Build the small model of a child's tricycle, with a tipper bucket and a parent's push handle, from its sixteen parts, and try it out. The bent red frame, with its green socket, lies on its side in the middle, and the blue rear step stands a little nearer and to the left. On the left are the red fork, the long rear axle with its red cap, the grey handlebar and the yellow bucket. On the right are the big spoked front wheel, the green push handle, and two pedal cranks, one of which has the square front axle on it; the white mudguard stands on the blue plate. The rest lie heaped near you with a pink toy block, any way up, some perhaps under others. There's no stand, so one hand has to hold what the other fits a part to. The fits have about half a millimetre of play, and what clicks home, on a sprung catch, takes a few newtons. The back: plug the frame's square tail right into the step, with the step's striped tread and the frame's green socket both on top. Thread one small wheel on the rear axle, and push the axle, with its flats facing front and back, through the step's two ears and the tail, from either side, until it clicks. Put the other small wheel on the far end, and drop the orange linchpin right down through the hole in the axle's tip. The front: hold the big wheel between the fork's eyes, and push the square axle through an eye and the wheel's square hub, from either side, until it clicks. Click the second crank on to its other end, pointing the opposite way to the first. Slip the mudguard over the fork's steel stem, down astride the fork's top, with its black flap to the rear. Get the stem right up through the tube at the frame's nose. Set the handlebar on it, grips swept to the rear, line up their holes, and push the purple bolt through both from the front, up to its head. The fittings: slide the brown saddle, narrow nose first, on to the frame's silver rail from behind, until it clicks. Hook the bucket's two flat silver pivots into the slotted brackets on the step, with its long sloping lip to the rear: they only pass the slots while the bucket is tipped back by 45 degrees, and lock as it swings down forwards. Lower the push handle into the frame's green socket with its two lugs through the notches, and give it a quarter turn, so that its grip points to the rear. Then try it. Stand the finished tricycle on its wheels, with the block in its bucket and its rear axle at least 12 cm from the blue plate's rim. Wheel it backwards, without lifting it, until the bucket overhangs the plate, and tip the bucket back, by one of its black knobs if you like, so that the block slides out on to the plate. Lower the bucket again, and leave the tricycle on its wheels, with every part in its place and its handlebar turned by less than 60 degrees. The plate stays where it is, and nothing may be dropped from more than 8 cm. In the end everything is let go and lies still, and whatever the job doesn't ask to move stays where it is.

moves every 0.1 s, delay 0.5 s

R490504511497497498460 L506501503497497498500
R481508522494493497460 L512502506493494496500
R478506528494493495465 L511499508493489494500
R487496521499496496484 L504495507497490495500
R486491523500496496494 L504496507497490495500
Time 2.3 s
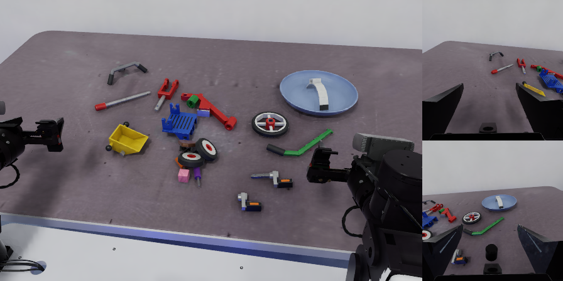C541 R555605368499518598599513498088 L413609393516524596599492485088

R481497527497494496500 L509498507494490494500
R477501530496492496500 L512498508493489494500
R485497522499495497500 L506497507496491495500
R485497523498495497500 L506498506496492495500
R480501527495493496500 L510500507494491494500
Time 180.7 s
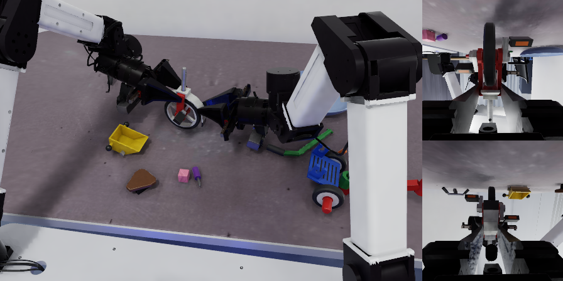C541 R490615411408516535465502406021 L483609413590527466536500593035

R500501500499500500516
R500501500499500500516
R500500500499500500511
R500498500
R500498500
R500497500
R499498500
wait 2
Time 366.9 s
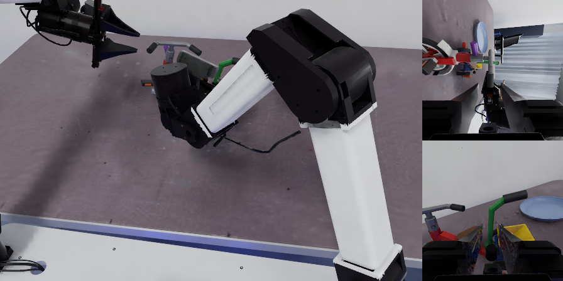C541 R499602421533514593590526464024 L458588432596527494526404492037

L515504500
L511502502
L507503503
L506504502
L507504502
L507504502502499502500
L507504502
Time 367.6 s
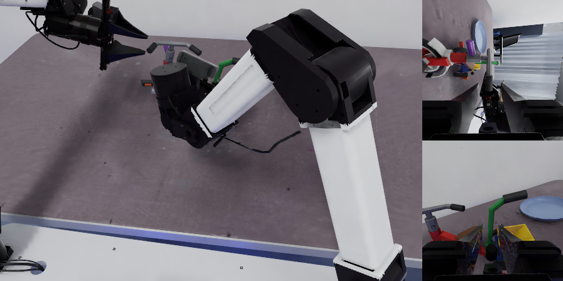C541 R499602421533514593590526464024 L464588431596526494525404492037

L506504502
L503503503
L500502503
L499502502
L499502502
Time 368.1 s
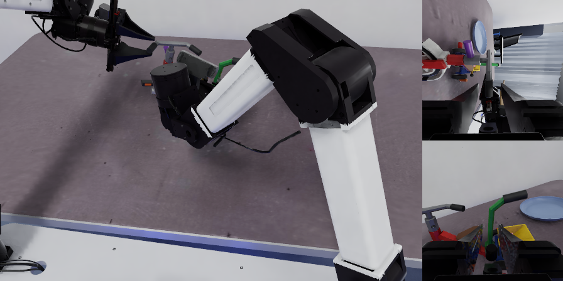C541 R499602421533514593590526464024 L467590431596526495526404491037

L499502502
L499502502
L499501502
hold
hold
L500500501500500500464
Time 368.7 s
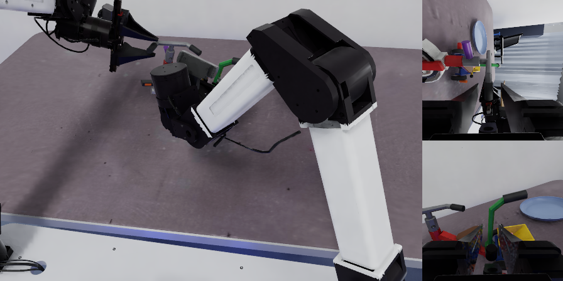C541 R499602421533514593590526464024 L468590431596527495526404491037

L500500501500500500464
L500500501500500500478
L500500500500500500489
L500500500499500500489
L500501500500500500489
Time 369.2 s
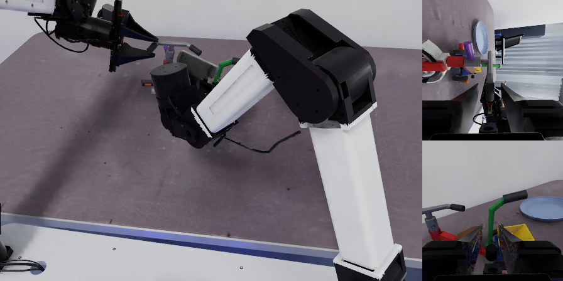C541 R499602421533514593590526464024 L468590431596528496527404491023

hold
hold
hold
hold
R500499485495498495500 L504501495500496499490
R499498470490495489500 L507502491501492499490
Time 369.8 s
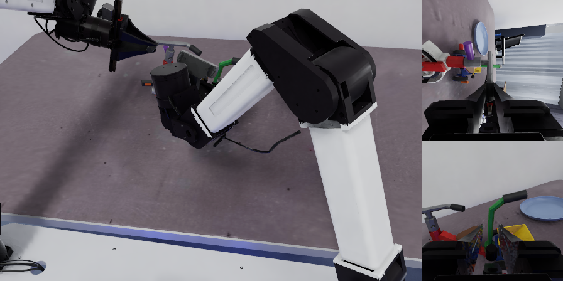C541 R499602421533514593590526464024 L468590431596528496528404491013

R500497466487493486500 L511501490501488501490
R502500469486493484500 L514501490501485501490
R507503476485492484500 L516500488500484500490
R510505481485491484500 L517500488499484500490
R512506484484490485500 L519499488499484500490
R514506486484491486500 L520500487499484500490
R517507489484490487500 L521500487499484500490
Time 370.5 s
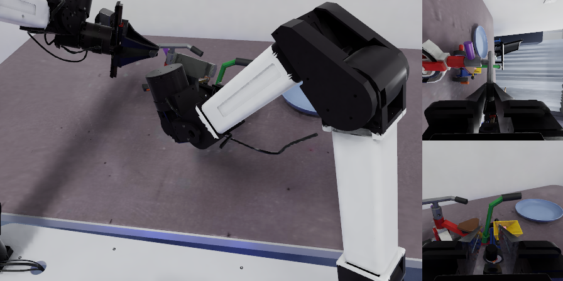C541 R499600410530522593594508468024 L471591426596527508527404491013

R519508491484489487500 L521499487498485500490
R522508493484489488500 L521500488498485500490
R523507495483488489500 L521500488499485499490
R525508498483487491500 L519500491499486499490
R526508500483487491500 L517500493499486499490
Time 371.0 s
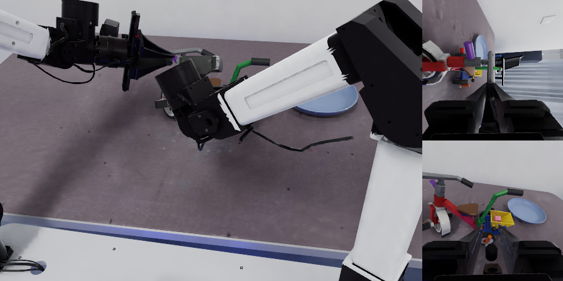C541 R506601402524538589596480482024 L480591418592527530529404497013

R528509503483486492500 L515500495499488500490
R530508506483485494500 L513500495499489500490
R530504511485485496500 L506500498499493500490
R528503514487484498500 L501500501500496500490
R518503512490487499500 L499500502
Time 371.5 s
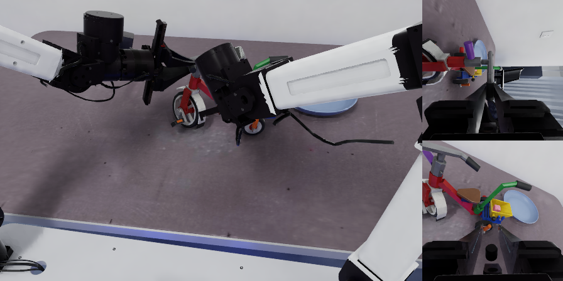C541 R521605400517559579592462508024 L492591411584527548529404504013

R516502514492489500500
R515501517493490500500
R516500518495491501500
R507500511497493501500
R504499509498494501500
